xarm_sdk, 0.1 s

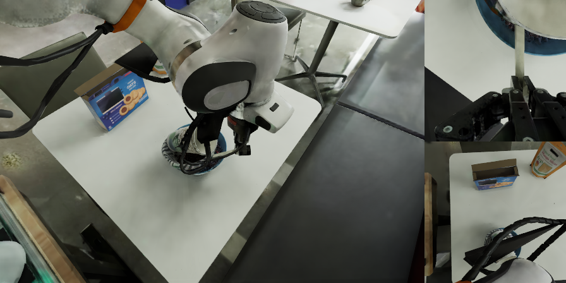R 576 -259 97, 0 -1 -100, 75 66 0, 9. Camera 303 -394 568, 43 36 -83, 63 -77 -1
arm.set_servo_cartesian([575.7, -259.3, 96.7, -179.8, 0.5, 131.5])
arm.set_gripper_position(90)

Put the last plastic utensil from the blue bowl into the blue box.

arm.set_servo_cartesian([608.7, -293.9, 113.0, -179.8, 0.9, 132.1])
arm.set_gripper_position(1)
